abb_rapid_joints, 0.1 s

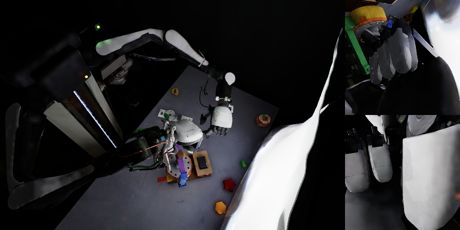R joints 19 -83 72 20 -43 -98, 448 55 299, 2 1 -100, -43 -90 -2, 33, tips 8 100 78, 9 41 83, 20 75 15, 38 74 5, 55 71 -2. L joints 28 -65 114 79 -70 -35, 458 236 147, -55 -52 -66, 69 -72 0, 30, tips 22 -99 76, 22 -42 76, 18 -72 14, 37 -71 3, 52 -70 -7. Camera 555 -161 951, -28 41 -87, 83 56 0
T_ROB_R: MoveAbsJ [19.2,-82.8,72.5,20.5,-42.6,-97.7], vmax, fine, tool0;
T_ROB_R: g_MoveTo 32.7;
T_ROB_R: Set_thumb [8.4,99.5,78.3];
T_ROB_R: Set_index [8.9,41.1,83.4];
T_ROB_R: Set_middle [19.6,74.5,14.5];
T_ROB_R: Set_ring [37.8,73.5,5.3];
T_ROB_R: Set_little [55.3,70.6,-2.3];
T_ROB_L: MoveAbsJ [27.8,-65.0,113.7,78.5,-69.5,-35.4], vmax, fine, tool0;
T_ROB_L: g_MoveTo 30.4;
T_ROB_L: Set_thumb [22.3,-98.8,75.7];
T_ROB_L: Set_index [21.9,-41.8,76.5];
T_ROB_L: Set_middle [18.4,-72.5,13.9];
T_ROB_L: Set_ring [36.6,-71.5,2.5];
T_ROB_L: Set_little [51.6,-70.2,-6.6];

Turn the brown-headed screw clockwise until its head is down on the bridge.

T_ROB_R: MoveAbsJ [19.0,-82.9,72.9,20.6,-44.1,-99.4], vmax, fine, tool0;
T_ROB_R: g_MoveTo 38.8;
T_ROB_R: Set_thumb [8.4,99.3,78.3];
T_ROB_R: Set_index [9.0,41.9,83.2];
T_ROB_L: g_MoveTo 35.2;
T_ROB_L: Set_thumb [22.3,-98.4,75.7];
T_ROB_L: Set_index [21.9,-41.9,76.4];
T_ROB_L: Set_little [51.7,-70.2,-6.5];
